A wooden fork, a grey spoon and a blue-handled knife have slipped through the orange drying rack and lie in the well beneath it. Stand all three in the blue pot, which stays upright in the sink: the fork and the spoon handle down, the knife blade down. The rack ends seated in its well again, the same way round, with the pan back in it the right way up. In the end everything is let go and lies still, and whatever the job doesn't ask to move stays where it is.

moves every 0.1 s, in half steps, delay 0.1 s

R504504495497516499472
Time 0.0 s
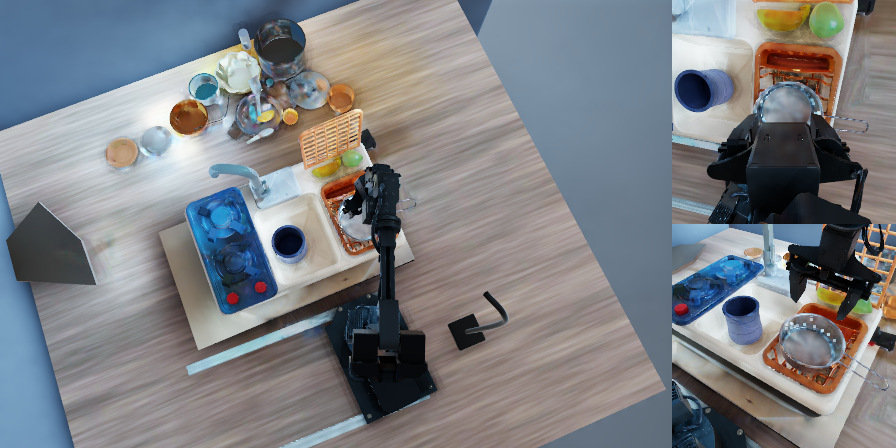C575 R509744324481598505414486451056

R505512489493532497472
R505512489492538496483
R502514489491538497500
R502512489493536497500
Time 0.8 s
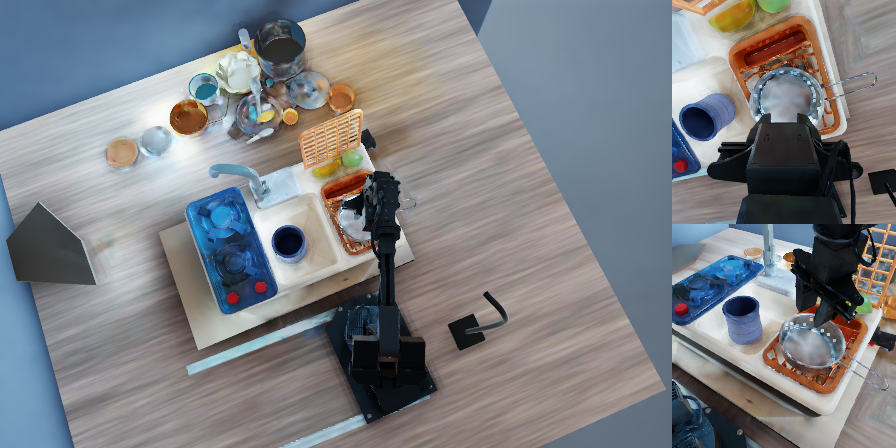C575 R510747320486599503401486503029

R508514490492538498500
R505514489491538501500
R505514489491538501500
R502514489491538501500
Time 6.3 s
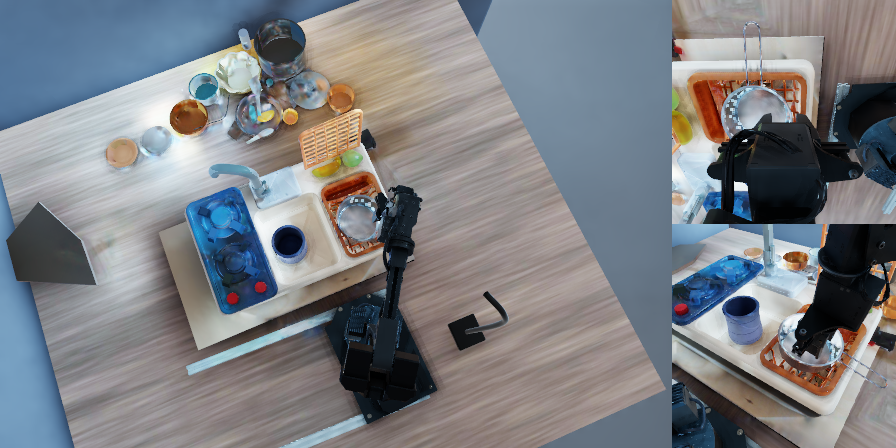C575 R518749313485599499463495593027

R486514490
R489510495501498502500
R488510496
R489508498
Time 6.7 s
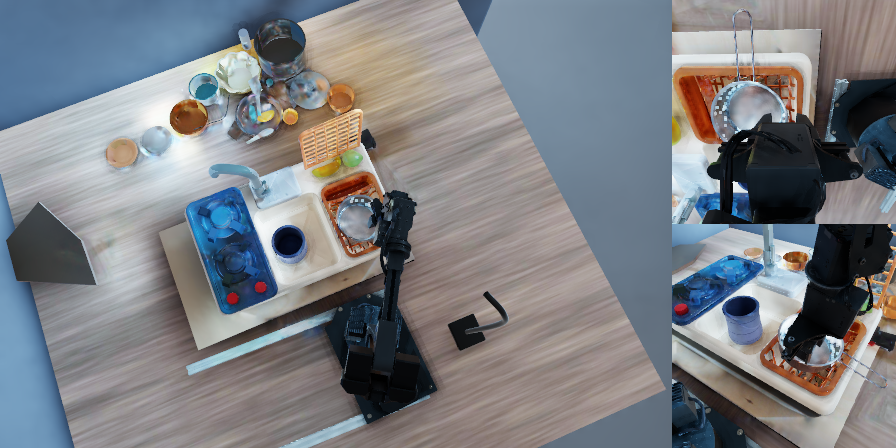C575 R516752311484599498463496593027

R489508495
R491506497502498503500
R494502499
hold
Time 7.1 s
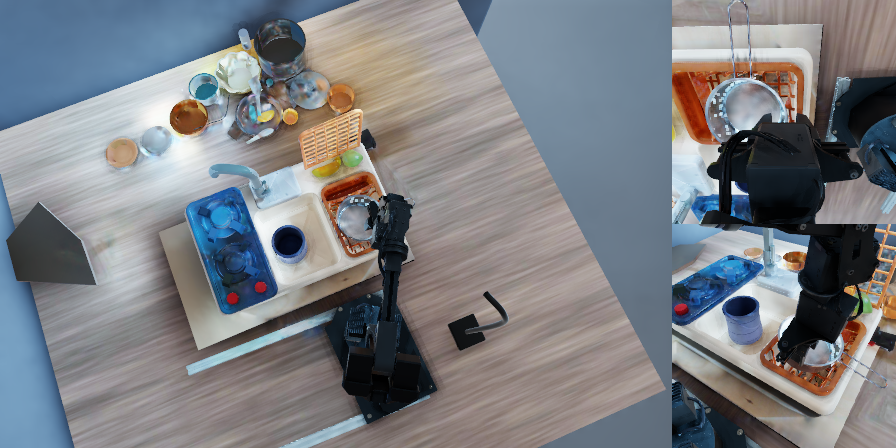C575 R515754311484599498463496593027

hold
hold
hold
hold
hold
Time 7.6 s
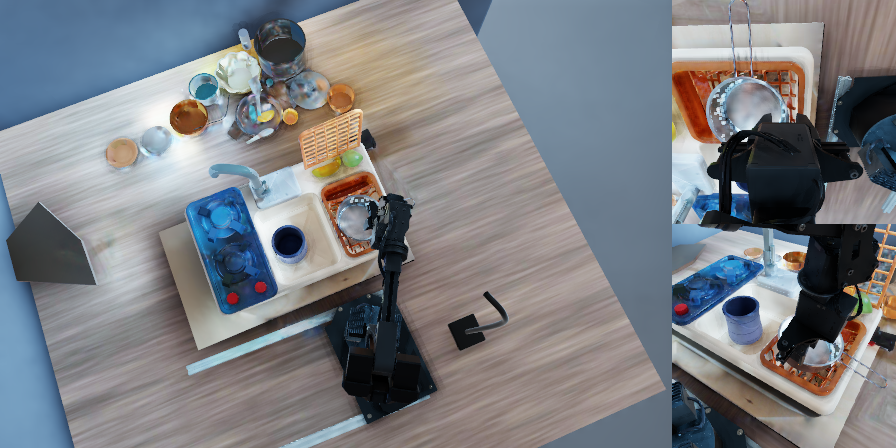C575 R515753311483599498463495593027

hold
R496516498
R492534496498498501500
R492536491
R493532493
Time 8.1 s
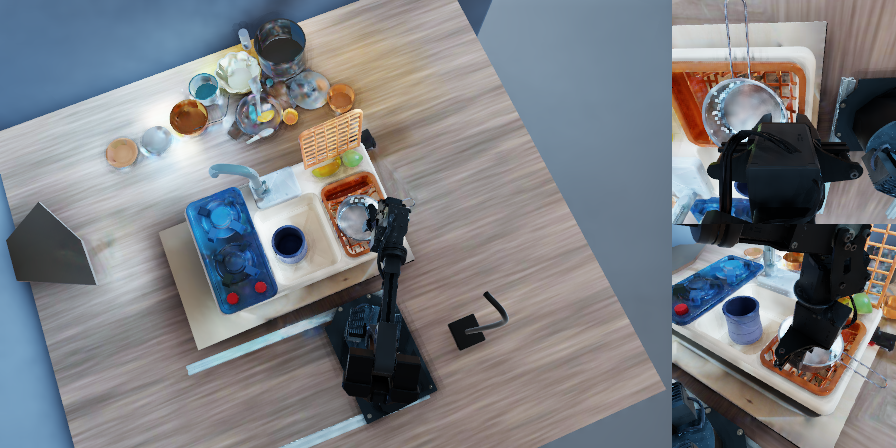C575 R514758310483599500463494593027

R495518496498498501473
R496506498497498502473
R500502500498498501485
hold
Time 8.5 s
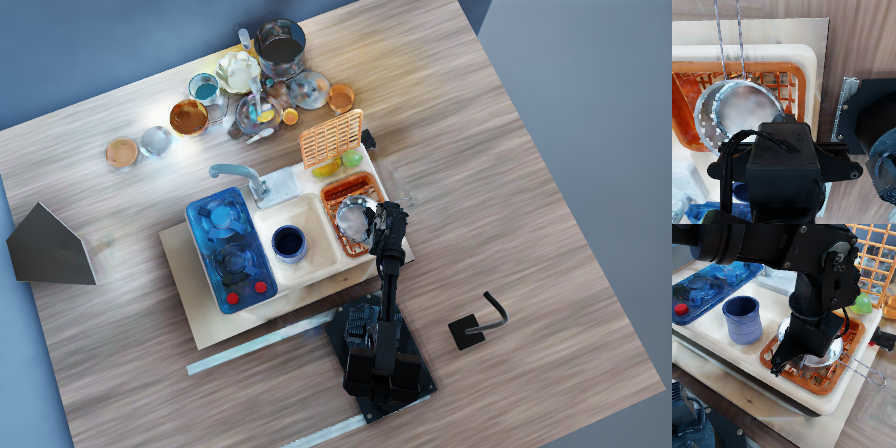C575 R513760310482598500463493593004

hold
hold
R501488502
R502476503
R503464501
